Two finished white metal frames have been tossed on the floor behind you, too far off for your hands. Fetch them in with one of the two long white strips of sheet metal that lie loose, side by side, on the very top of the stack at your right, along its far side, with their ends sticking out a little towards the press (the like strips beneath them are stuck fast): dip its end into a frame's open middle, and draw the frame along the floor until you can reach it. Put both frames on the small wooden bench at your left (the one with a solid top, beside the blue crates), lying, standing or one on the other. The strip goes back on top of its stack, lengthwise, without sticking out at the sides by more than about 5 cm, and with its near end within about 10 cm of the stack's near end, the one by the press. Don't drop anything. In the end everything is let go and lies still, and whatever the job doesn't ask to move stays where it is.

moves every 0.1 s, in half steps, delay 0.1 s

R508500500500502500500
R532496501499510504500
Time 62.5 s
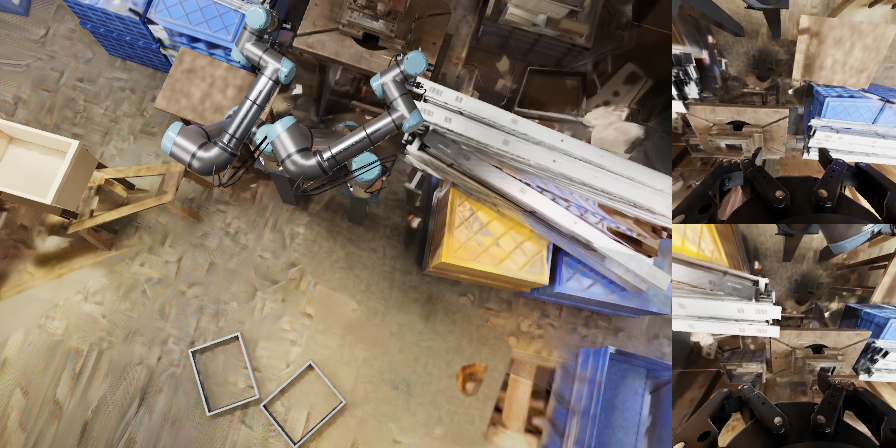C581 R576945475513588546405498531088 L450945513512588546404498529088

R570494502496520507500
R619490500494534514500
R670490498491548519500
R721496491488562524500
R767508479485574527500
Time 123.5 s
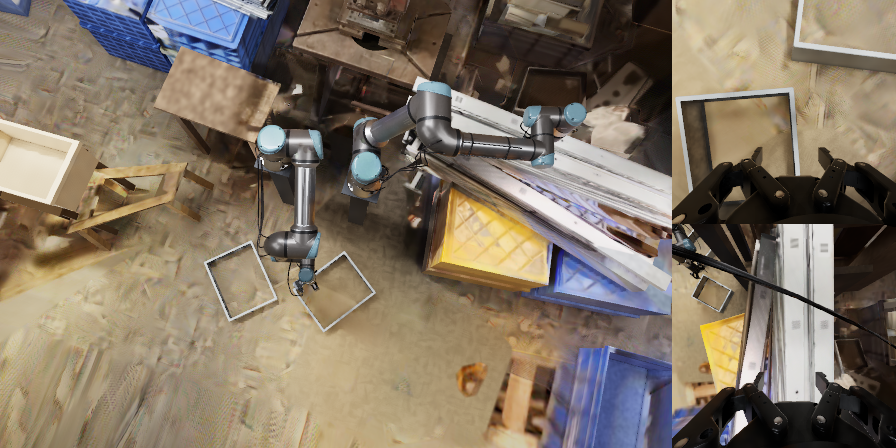C581 R708998414500600500541500591083 L472999298502600502445500583088

L542550571497486505500
L523530543499492502500
L511516524
L505508511
L504504505
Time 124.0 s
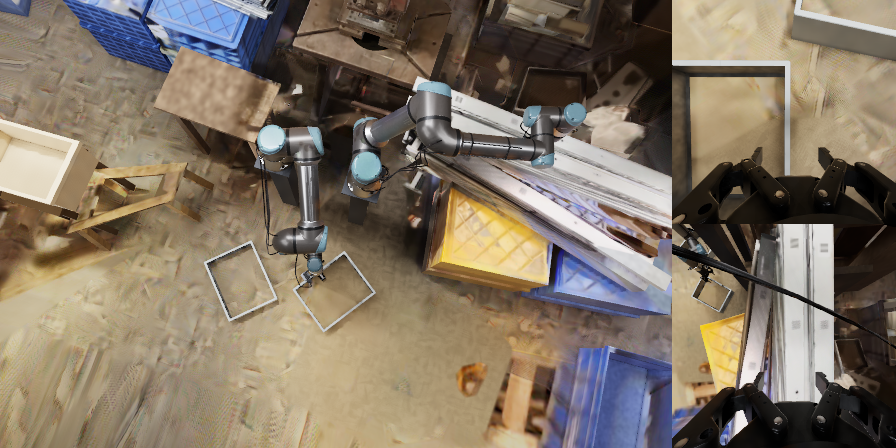C581 R708998414500600500541500591083 L477999306500600500440500580088

hold
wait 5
L501512498
L504546493
L509584489
L514616490
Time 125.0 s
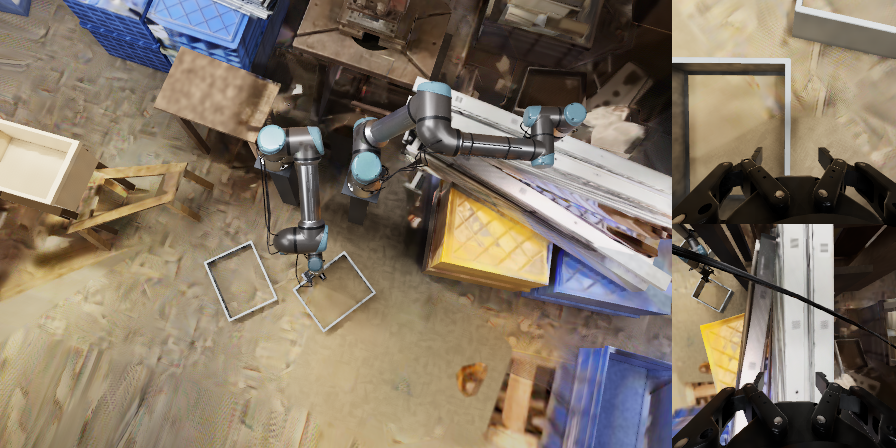C581 R708998414500600500541500591083 L477999306500600500440500580088

L516626491
L515608495
L510576499
L506546500
L502524501
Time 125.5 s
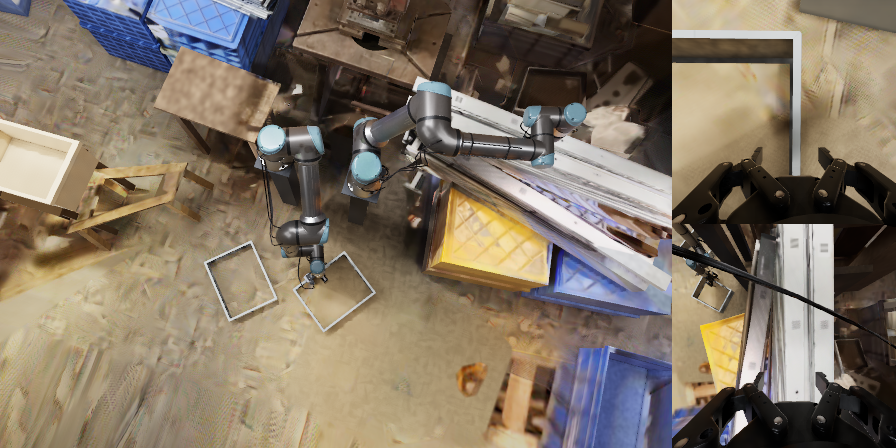C581 R708998414500600500541500591083 L479999305500600500440500580088

L501512502
L501506502
hold
hold
hold
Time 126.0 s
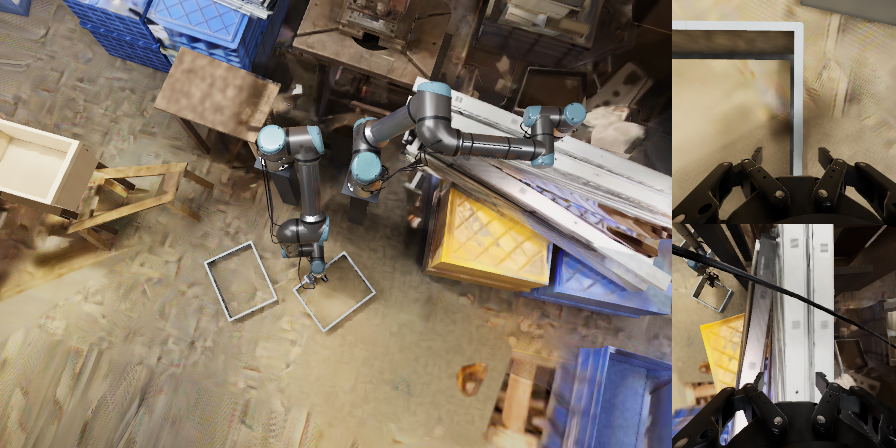C581 R708998414500600500541500591083 L479999305500600500440500580088

hold
hold
L500498500500500500460
L500498500500500500460
L500498500500500500460
hold
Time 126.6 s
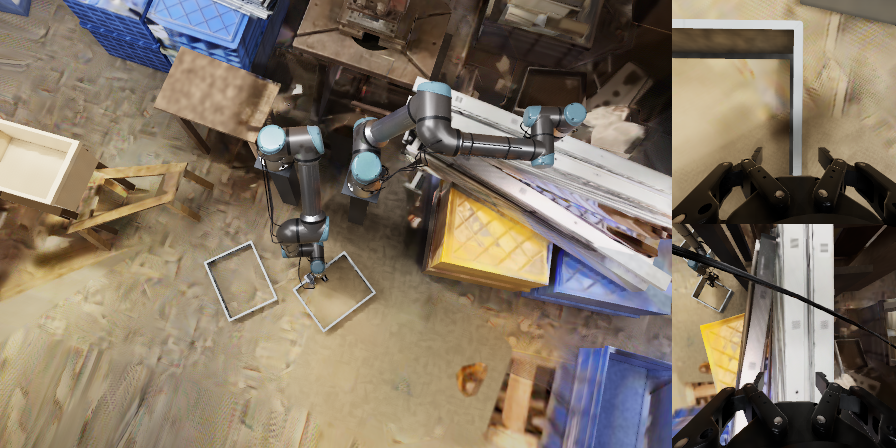C581 R708998414500600500541500591083 L479999305500600501440499580077

L501498496498500501460
L500498494498500501460
L501500496498500501460
L499500496500500500460
L499500498500500500460
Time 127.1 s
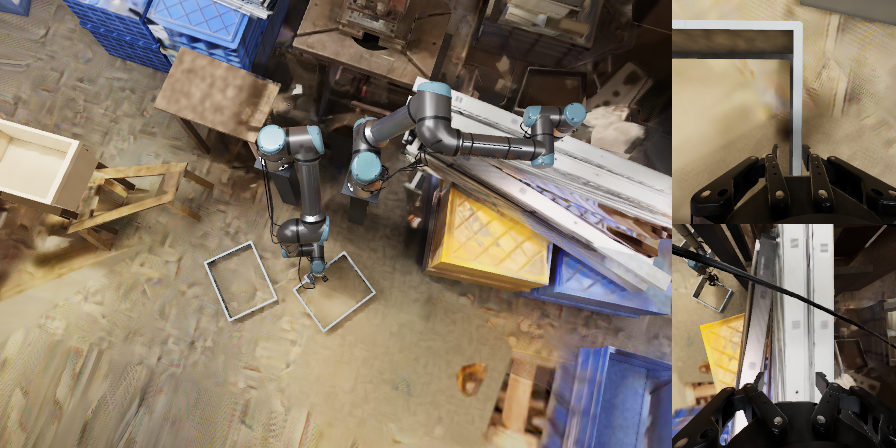C581 R708998414500600500541500591083 L479999305500600500440500580028

L499500498500500500472
L500500500500500500487
L500500500500500500487
L500500500500500500487
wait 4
L501490502
L501480502
L501458502
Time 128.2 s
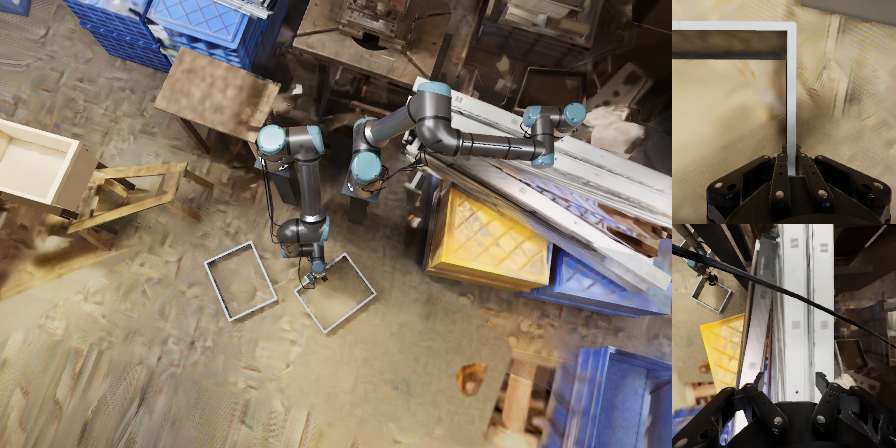C581 R708998414500600500541500591083 L479999305500600500440500580013

L500440500
L499400498
L499364498
L486338494500506500490
L470320490500512500490
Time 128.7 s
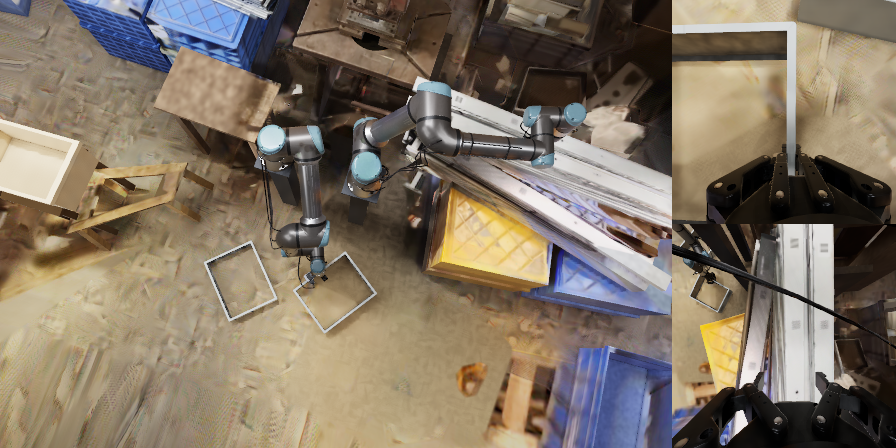C581 R708998414500600500541500591083 L479999305500600500440500580014

L471358492500512500490
L449362488500520500490
L431364487500528500490
L406362484500540500490
L386358482498548501490
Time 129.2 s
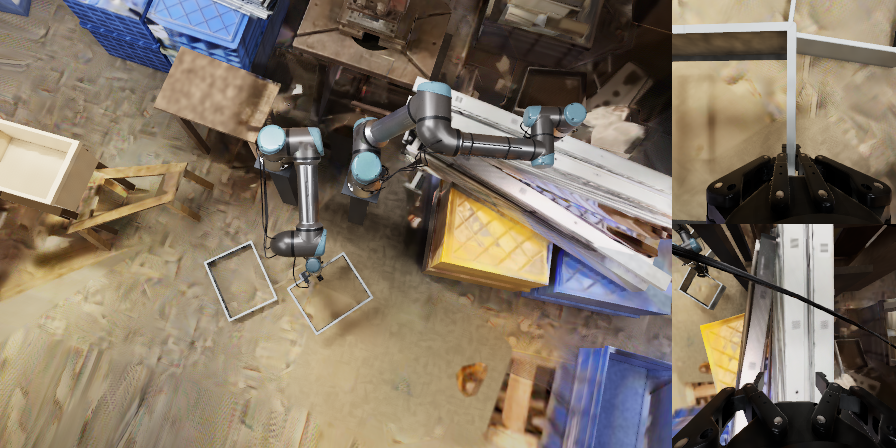C581 R708998414500600500541500591083 L472999303500600501449499586014

L406390486498540501490
L396394487498544501490
L386394490500546500490
L371388494500552500490
L359378496500558500490
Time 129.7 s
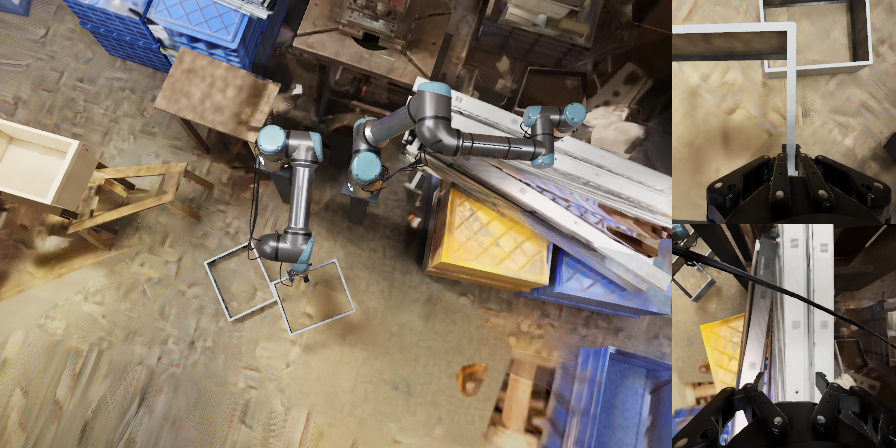C581 R708998414500600500541500591083 L456999301500600500470500595014

L389404499500546500490
L387402504500548500490
L383400507500550500490
L371390515498556501490
L361380518498560501490
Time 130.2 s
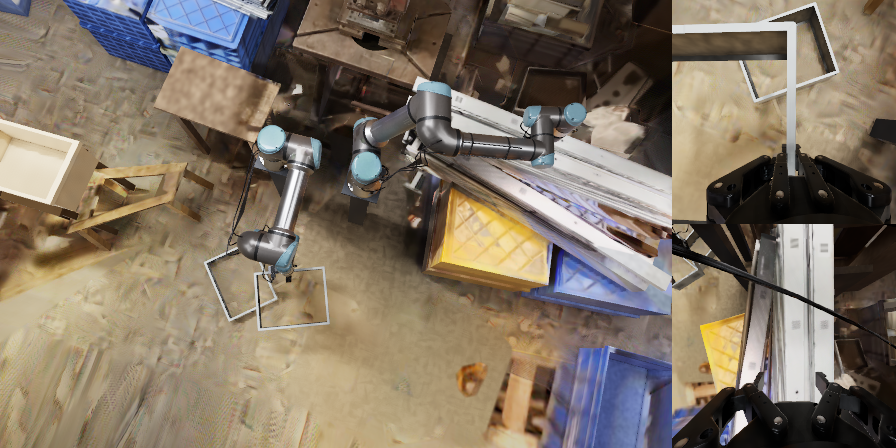C581 R708998414500600500541500591083 L438999302500600501496499600014

L390404516498546501490
L390402522500548500490
L387398527500550500490
L377388534500556500490
L368378541500560500490
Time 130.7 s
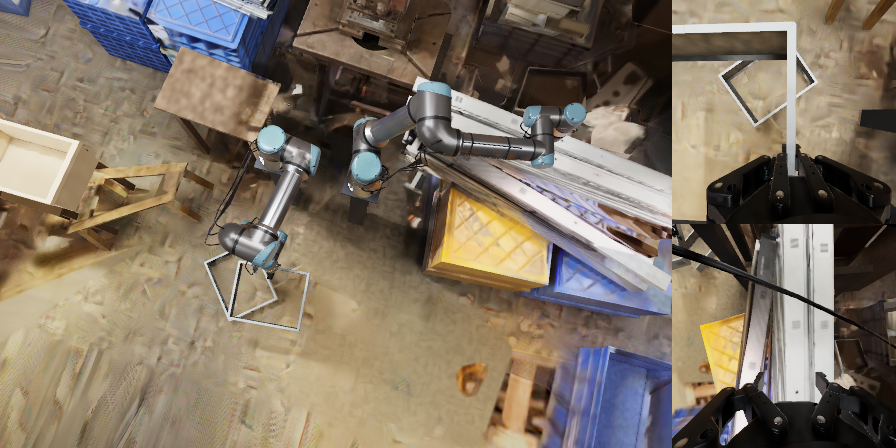C581 R708998414500600500541500591083 L420999305500600500523500597014

L396404535500548500490
L395402541500548500490
L393398546500550500490
L385388555500556500490
L376378562500560500490
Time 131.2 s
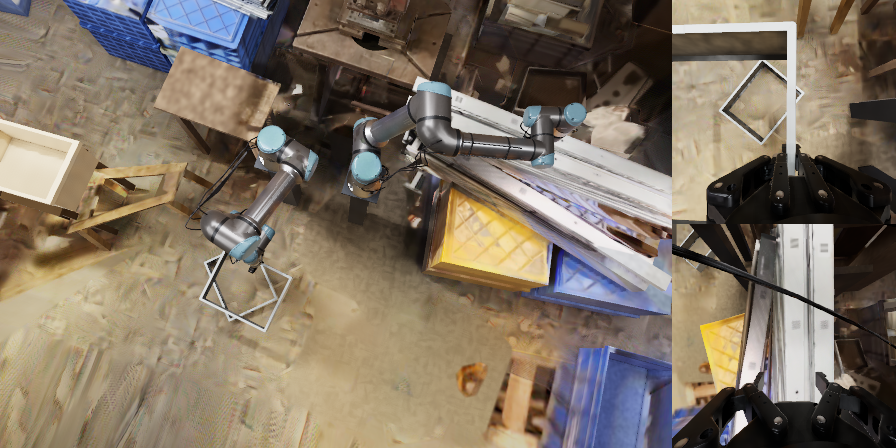C581 R708998414500600500541500591083 L403999311500600500548500588014

L405404551500548500490
L404402556500548500490
L404398562500550500490
L396386572500556500490
L390376580500562500490
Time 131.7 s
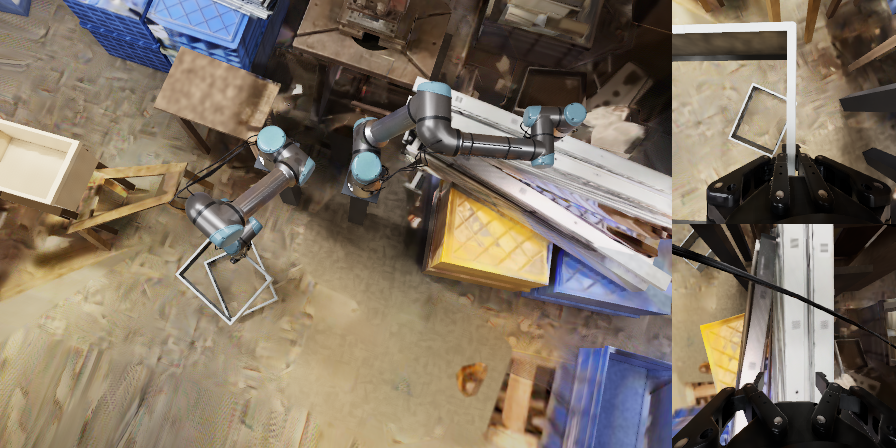C581 R708998414500600500541500591083 L387999319500600500570499571014

L415402565500548500490
L417400571500550500490
L416398577500552500490
L411386587500556500490
L406376597500562500490
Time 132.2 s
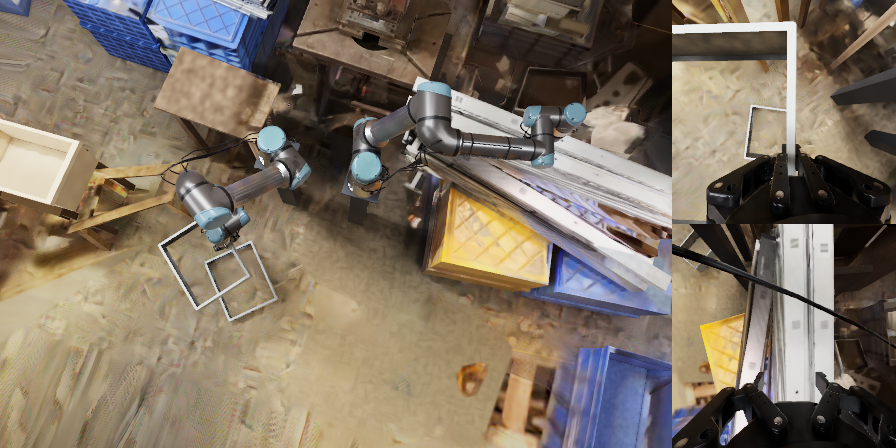C581 R708998414500600500541500591083 L373999330500600500587499549014

L427402578500548500490
L429400584500550500490
L430396589500552500490
L426386601500558500490
L422376611500562500490
